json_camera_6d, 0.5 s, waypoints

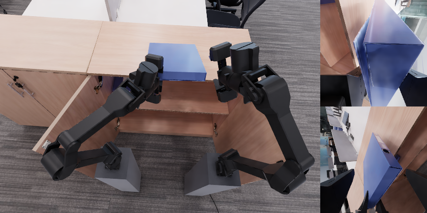R 187 -132 639, -21 -41 89, 30 84 46, 86. L 4 -134 728, 39 -52 76, 5 -81 -58, 32. Camera 1152, 2 -48 -88
{"right": {"position": [0.187, -0.132, 0.639], "rotation": [0.931, -0.362, 0.052, 0.299, 0.835, 0.461], "gripper": 0.086}, "left": {"position": [0.004, -0.134, 0.728], "rotation": [-0.919, -0.268, 0.288, 0.054, -0.811, -0.582], "gripper": 0.032}}

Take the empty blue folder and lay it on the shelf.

{"right": {"position": [0.174, -0.124, 0.637], "rotation": [0.954, -0.273, 0.126, 0.185, 0.865, 0.467], "gripper": 0.086}, "left": {"position": [0.015, -0.137, 0.712], "rotation": [-0.917, -0.262, 0.302, 0.066, -0.844, -0.533], "gripper": 0.000}}
